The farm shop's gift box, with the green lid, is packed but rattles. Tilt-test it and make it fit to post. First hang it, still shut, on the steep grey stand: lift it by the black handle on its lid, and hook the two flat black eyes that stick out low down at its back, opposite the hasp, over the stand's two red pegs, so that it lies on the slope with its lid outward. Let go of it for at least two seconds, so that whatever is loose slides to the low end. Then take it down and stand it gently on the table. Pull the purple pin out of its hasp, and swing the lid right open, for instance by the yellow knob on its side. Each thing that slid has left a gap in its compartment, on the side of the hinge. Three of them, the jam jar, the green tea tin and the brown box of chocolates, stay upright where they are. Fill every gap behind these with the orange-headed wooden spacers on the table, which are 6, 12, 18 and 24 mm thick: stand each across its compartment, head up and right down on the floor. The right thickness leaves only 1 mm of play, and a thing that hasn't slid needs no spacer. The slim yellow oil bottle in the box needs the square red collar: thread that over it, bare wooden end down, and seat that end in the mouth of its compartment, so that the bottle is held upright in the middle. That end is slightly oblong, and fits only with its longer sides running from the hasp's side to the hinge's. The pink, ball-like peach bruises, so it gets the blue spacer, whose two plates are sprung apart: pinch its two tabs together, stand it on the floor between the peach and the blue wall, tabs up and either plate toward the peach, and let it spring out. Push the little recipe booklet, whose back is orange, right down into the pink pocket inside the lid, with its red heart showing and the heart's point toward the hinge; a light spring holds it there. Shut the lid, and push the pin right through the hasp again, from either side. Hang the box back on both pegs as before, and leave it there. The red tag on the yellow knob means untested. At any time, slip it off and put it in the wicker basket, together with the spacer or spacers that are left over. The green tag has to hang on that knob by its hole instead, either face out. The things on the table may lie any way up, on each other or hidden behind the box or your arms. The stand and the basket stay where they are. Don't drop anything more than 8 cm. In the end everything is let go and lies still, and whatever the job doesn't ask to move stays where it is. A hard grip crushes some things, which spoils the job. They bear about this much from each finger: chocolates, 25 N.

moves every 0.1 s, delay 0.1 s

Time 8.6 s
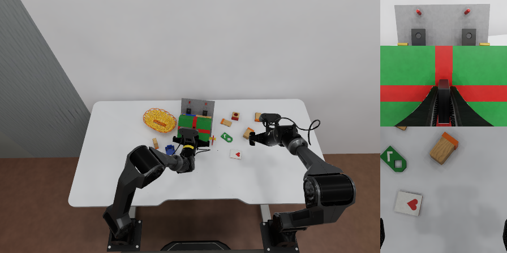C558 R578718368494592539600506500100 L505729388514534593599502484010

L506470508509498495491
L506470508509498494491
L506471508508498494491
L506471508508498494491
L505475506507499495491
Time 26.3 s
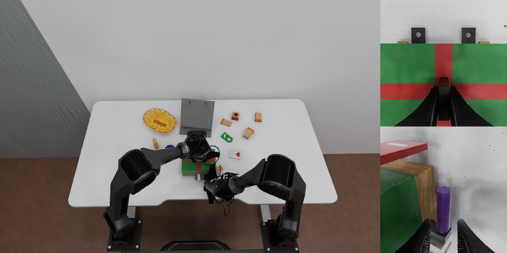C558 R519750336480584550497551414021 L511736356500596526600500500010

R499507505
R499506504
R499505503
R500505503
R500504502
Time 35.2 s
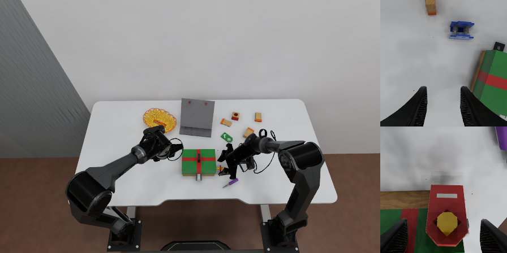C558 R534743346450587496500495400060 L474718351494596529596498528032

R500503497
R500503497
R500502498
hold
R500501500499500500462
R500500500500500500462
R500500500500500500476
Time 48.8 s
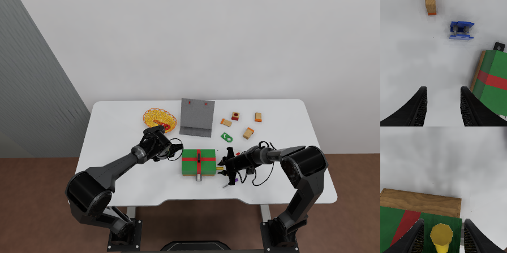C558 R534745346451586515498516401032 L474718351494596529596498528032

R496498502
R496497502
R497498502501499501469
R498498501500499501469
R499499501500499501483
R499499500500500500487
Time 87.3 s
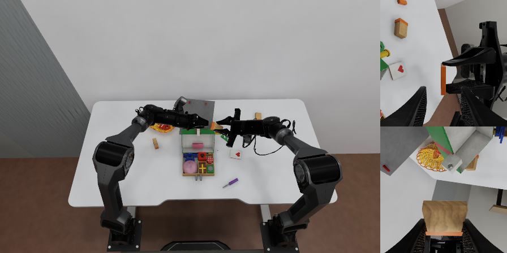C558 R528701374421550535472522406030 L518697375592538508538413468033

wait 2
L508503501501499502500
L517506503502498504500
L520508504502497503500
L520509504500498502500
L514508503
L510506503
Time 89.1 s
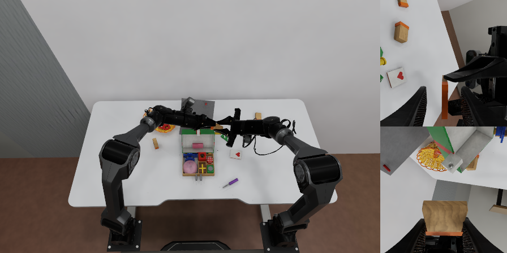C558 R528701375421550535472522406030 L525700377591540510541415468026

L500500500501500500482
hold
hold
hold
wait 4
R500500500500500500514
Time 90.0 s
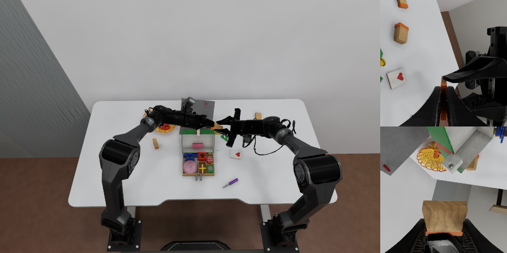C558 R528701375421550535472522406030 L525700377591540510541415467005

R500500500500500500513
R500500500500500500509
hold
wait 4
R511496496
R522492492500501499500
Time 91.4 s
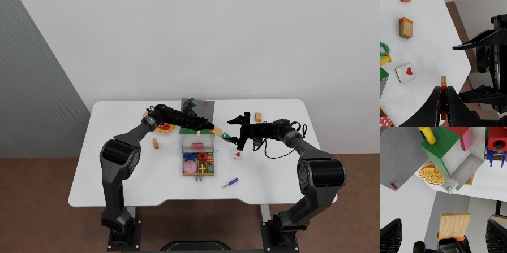C558 R540708372426559534474522406070 L525703374587548505545423454005

R537577495484501466500 L500535474523532527496
R536570496483502463500 L499536475523532527496
R533562498483501462500 L498535476524532527496
R529552499484502465500 L498535477524531527496
R527545499486502467500 L498534478524531527496
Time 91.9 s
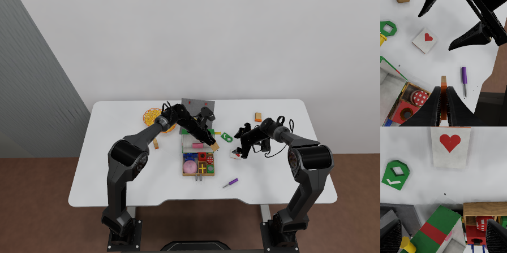C558 R553735370462591516481510402070 L526715363563577491536461415005

R522536498488501472500 L498532482523528525496
R519529498490501476500 L498529485522526523496
R514522496491500482500 L499528490518521519496
R512517496493500486500 L499529494515516515496
R508511496495499491500 L499528499509509509496
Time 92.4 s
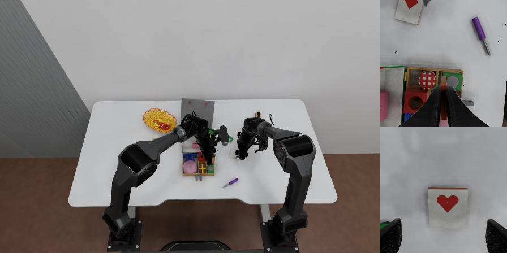C558 R560747370494600503481502402070 L526726353532595496505494400005

R505507496497499495500 L499525502505504504496
R503505497498499497500 L500517504503501502496
R503505497 L500510504
R503505497 L500506503
R503505497 L500505502
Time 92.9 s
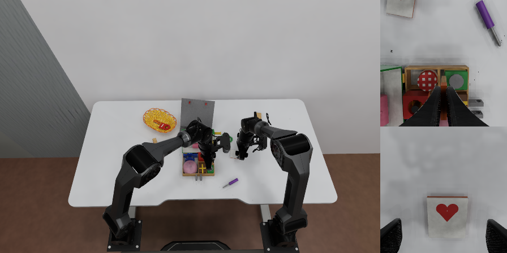C558 R561748370499600501481501402070 L526732353526596500500500400005

R502504497 L500505502
R501502498 L500505502
L500504502
L500503501
hold
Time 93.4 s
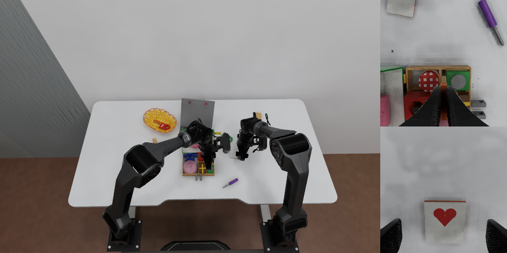C558 R561749369500600500482500402070 L526733353526597501499501400005

hold
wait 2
L501504500500499499496
L502508500
L502509500
L502508499
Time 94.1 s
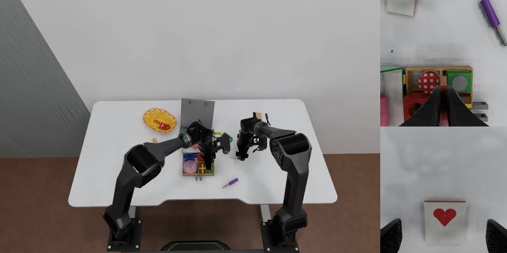C558 R561749369500600500482500402070 L526735353526597501500502400005

L502508499
L502507499
L502505499
L502502499
L502501499
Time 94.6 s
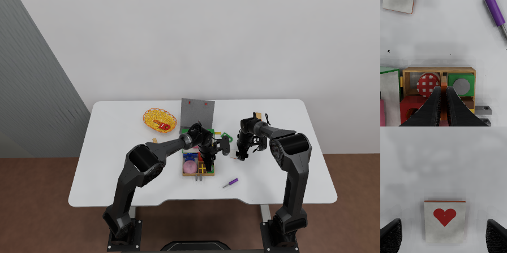C558 R561749369500600500482500402070 L526738354526597502500502400005

L501502499
L501502499
L501501499
L501502499
L501502499
L501501499
hold
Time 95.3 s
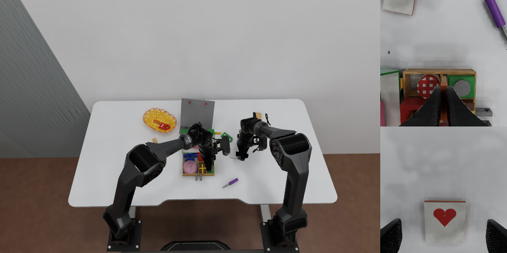C558 R561749369500600500482500402070 L526738354526596502500502400005

hold
hold
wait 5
L500503500
L500507501
L500510501
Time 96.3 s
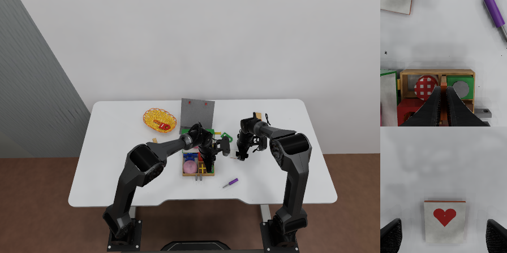C558 R561749369500600500482500402070 L526739353526596501500501400005

L500510501
L500510500
L500510500
L500511501
L500511500
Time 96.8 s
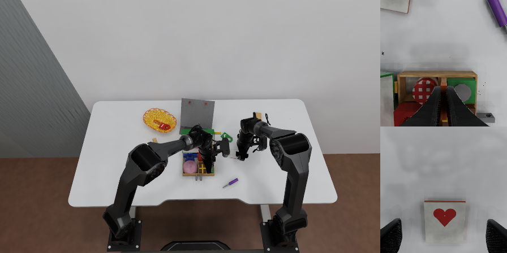C558 R561749369500600500482500402070 L526742353527596501500501400005

L500508500
L499505500
L500504501
L500503501
L499503501
L500503501
L500502500
hold
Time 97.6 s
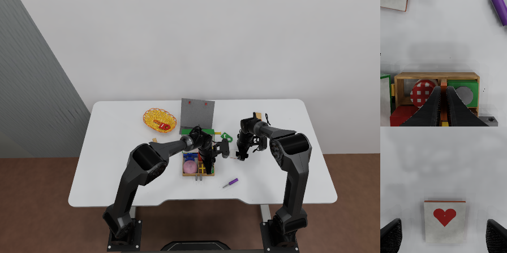C558 R561749369500600500482500402070 L526744353526596501500501400005

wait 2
R500509500 L500501500500500500514
R500517501 L500501500500500500510
R499520502 L500501500500500500505
R499519502
R499514503 L496491500
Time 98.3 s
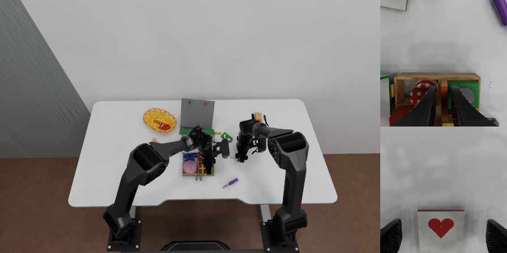C558 R561754369501600498482498402070 L526744353527596501500501400014

R499510503 L492482500
R499506502 L491478499
R499503502 L492477498
R499502502 L494485498
R499502502 L496491498
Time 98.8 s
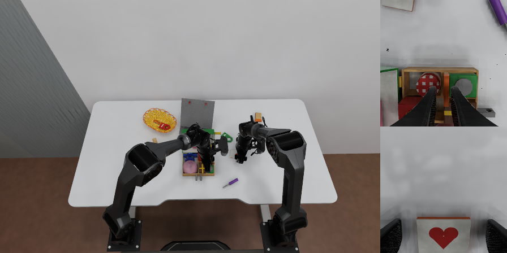C558 R561757369501600499482499402070 L525739354528596502501502400014

R499502502 L498494499
L498495499
L498494499
L498494500
L499495500
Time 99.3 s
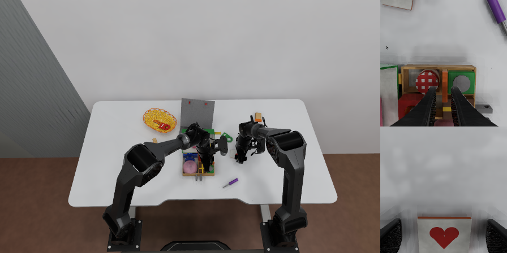C558 R561757369501600499482499402070 L524738353527596501501501400014

L499497501
L500498501
L501498502
L501499501
hold
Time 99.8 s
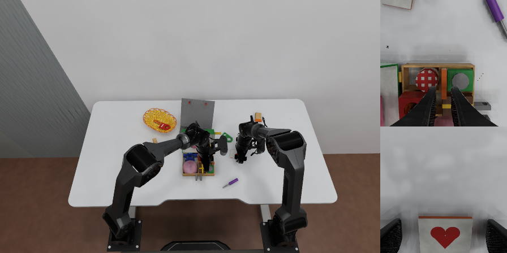C558 R561757369501600500482500402070 L524738353527596501500501400014

hold
R500500499500500500461
R500500499500500500461
R501500499500500500475
R501500500500500500489
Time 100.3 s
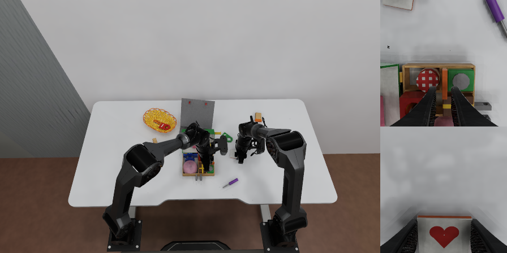C558 R561757369501600500482500402043 L524738353527596501500501400014

R501500500500501500490
R501500500500501500489
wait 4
R500489498501498502490 L495493498506500500540
R500478496502497503490 L490486496512500499540
R493467487511487509490 L477474494523499495528
R485458482519478514490 L468466495530498490509
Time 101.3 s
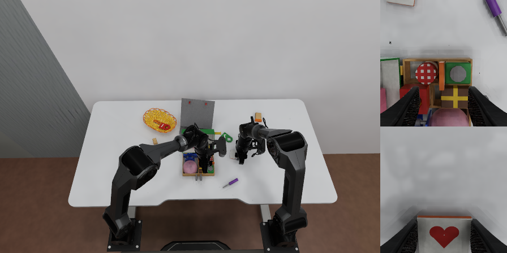C558 R561755367499600501486501401043 L521734352527596508500509400051

R478457480528469514490 L454466501533496486500
R473458482535465511490 L445469507532495483500
R470458484539462505490 L436481521526489483500
R468458486540462500490 L431491534520484484500
R465458490541461495490 L434498528514484484500
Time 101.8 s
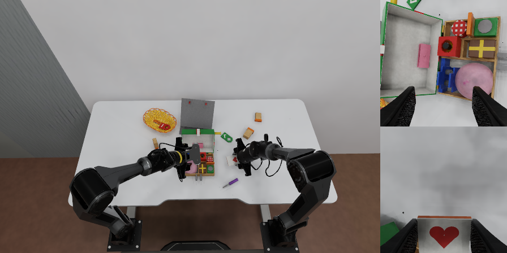C558 R552741356477592531527537411043 L497723354538579549513548413056

R462458492541461491490 L437501516511485484500
R459460498539465489490 L440508516506485484500
R468468503530475490490 L464506512502490488500
R465468505531476486490 L465511517499489487500
R454470511534474479490 L462524523493488481500
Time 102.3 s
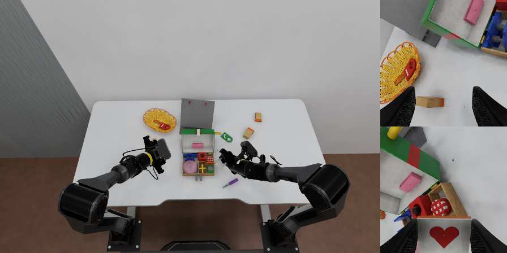C558 R537730352464575556568562461043 L472725363537565566540554425056

R443471518538472471490 L454537529489487475500
R442482537536481465490 L467542528486492469500
R445491551534490462490 L480539528486497465500
R462504560526500465490 L491531524489501467500
R477513562520507469490 L497525518491503471500
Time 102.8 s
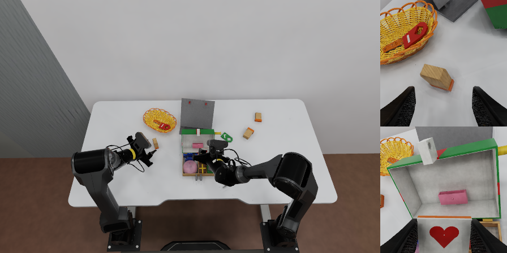C558 R515727363474559577595530510043 L456741374549561562564523426056

R490516555513510478490 L501517511494503478500
R497515547508510485490 L502512507496503483500
R502508537505508492490 L503505503498502489500
R502502529504507496490 L502501501499501493500
R501496519503504500490 L502499500500500496500
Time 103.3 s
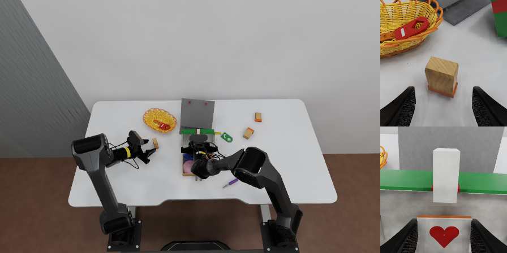C558 R511738380497552585600499504043 L455748379565552556564502423056

R500492512503503501490 L502499500500500497500
R499489508502502502490 L502500500500500497500
R498488508502501502490 L502500500500500497500
R498488507502501503490
R498488507502501503490
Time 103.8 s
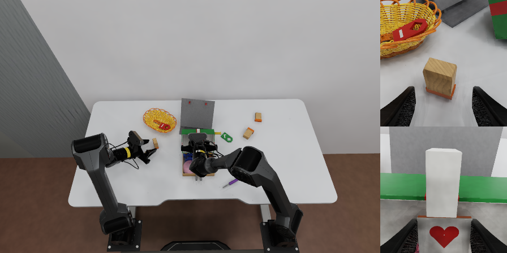C558 R511739383500551586600498501043 L456748378566551555564501423056

R499490506502501502490
R499491504
R499493502
R500495501
R500497501
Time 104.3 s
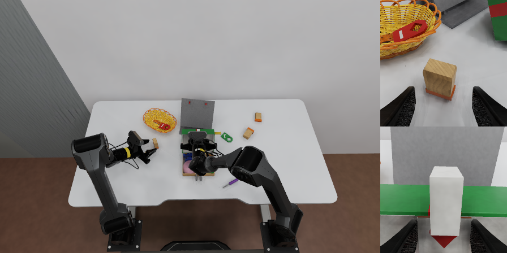C558 R511737384500550587600499501043 L456747378566550555564500423056

hold
hold
hold
R499501503
R499502505
R499503505
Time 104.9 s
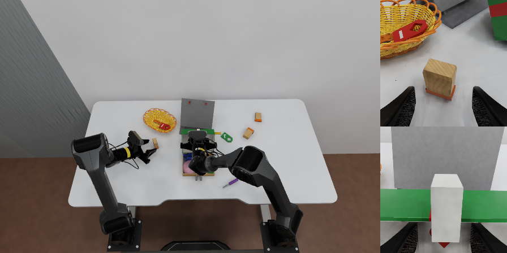C558 R510736385500549587600500500043 L456747378566550555564500423056

R499507503500499500490
R499511502
R499511501
R498510500
R497509498
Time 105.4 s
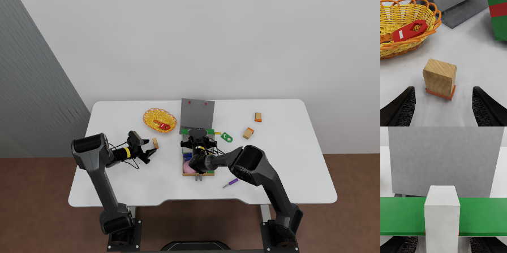C558 R511736387500548587600500500043 L456747378566550555564500423056

R496509497
R496509497
R497508498
R497508498
R497507499
R498506499
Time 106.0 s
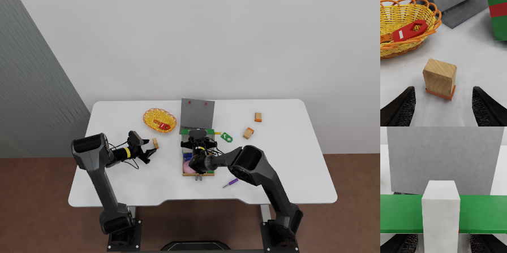C558 R511737387500549587600500500043 L456747378566550555564500423056

R498503499
R498502499
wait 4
R500501499
R500501499499500500490
hold
hold
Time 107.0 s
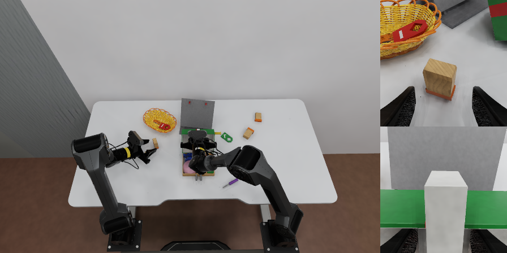C558 R511739386500549587600500500043 L456747378566550555564500423056

hold
hold
R500500499
R498499499501499500490
R498499499
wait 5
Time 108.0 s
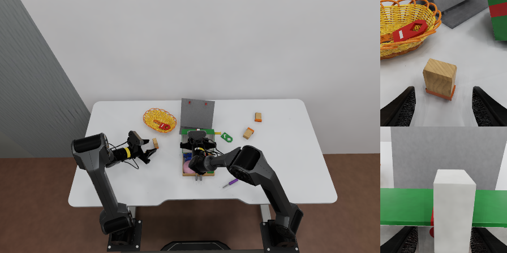C558 R510738386499549587600500501043 L456747378566550555564500423056

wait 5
R503500501499501500490
R505501502
R505501502
R504500502
R503500502
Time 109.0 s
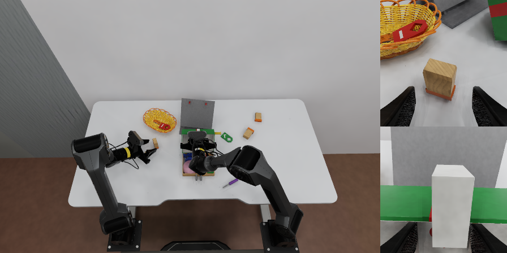C558 R510739386499549587600499502043 L456747378566550555564500423056

R503499502
R503499502
R502499502
R501500502
R501499501
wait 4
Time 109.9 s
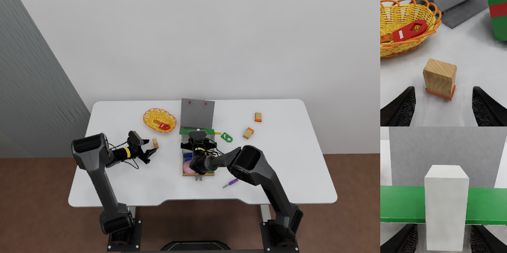C558 R511739386499550587600500501043 L456747378566550555564500423056

hold
hold
hold
hold
R499500500
R499500500501501500490
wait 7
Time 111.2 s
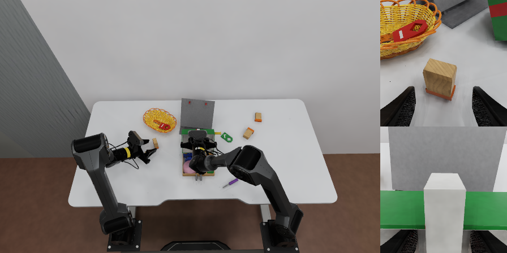C558 R511738386500549587600500501043 L456747378566550555564500423056

hold
hold
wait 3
R499500499
R499500499499500500490
hold
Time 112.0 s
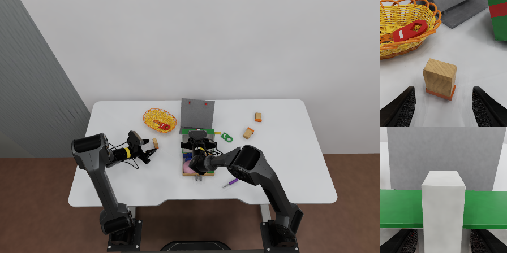C558 R511739387500549587600500500043 L456747378566550555564500423056

hold
hold
hold
hold
hold
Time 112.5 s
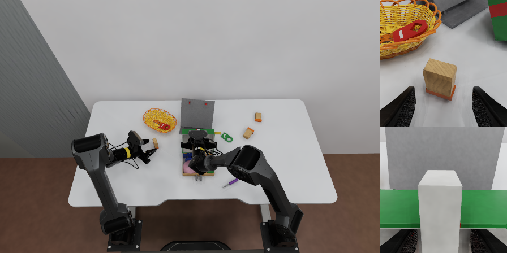C558 R511739386501549587600500500043 L456747378566550555564500423056

hold
R498500499
R497500498500499501490
R497500499
R498500499
hold
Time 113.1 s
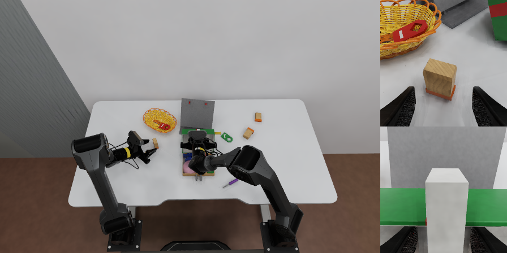C558 R511739386500549587600500500043 L456747378566550555564500423056

hold
R499503498
R499507496
R499509495
R501509496
R501511495
R501514493
R501516491
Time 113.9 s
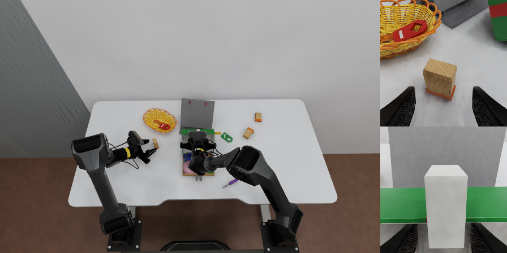C558 R510739386500548588600502499043 L456747378566550555564500423056

R500516491499498498490
R500513493
R501508496
R502507497
R502507497
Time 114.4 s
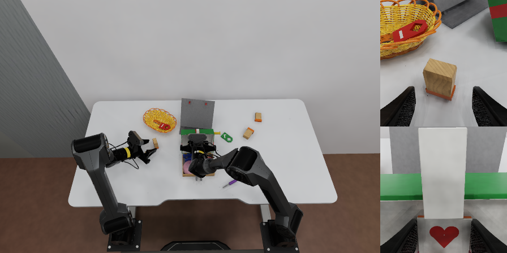C558 R510742384499548588600501500043 L456747378566550555564500423056

R502506497
R502504498
hold
hold
hold
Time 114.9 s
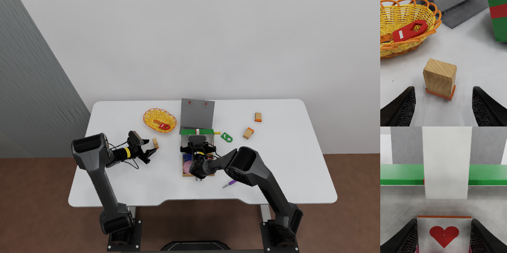C558 R510743384498549587600500502043 L456747378566550555564500423056

R502500500499501500514 L499498496500493500487
R501500500499501500510 L499496493499486500487
R501501500500501500506 L498490487500477500494
L498486484501470501500
R501493491 L497485483501468502500
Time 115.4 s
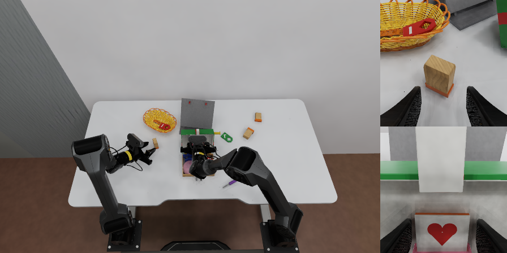C558 R510744383499549587600500501053 L455746376556550566577498436044

R502486481 L495484485501467502500
R516471477500503501500 L496484487502469501500
R529459478501505501500 L496486489502470501500
R548450485502506502500 L497489491501472501500
R560449489503506501500 L498491492501474501500
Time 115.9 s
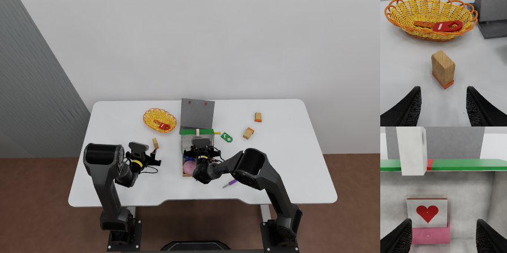C558 R516736375501550586600500499053 L455741370522551583597499475044

R563455490503506501500 L500495494500474500500
R563460491503506501500 L501499495499474500500
R555468492502505501500 L504504503499473500500
R548475493502504501500 L507509510499473500500
R535484496502504501500 L508518517498477500500
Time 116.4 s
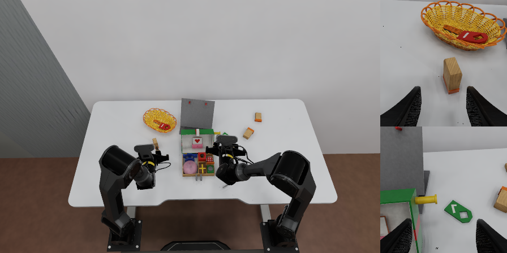C558 R540720370507549587600502491053 L457739370490549587599499512044

R525491497502503501500 L509523521498480500500
R512494500 L507521519498487501500
R505494501 L506517515498493501500
R501493503 L503510507498497501500
R501494503 L502506503
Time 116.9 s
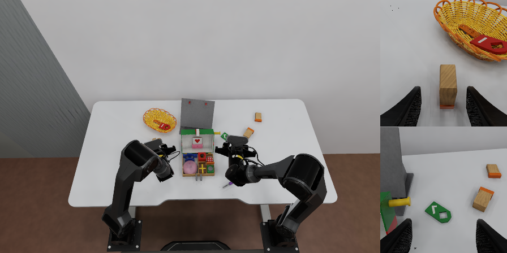C558 R548719368510548587599501488053 L459745378470549582594499535044

R501494503 L501503500
R501494503 L501503499
R501495502 L501503499
R500497501 L501503499
L501502499
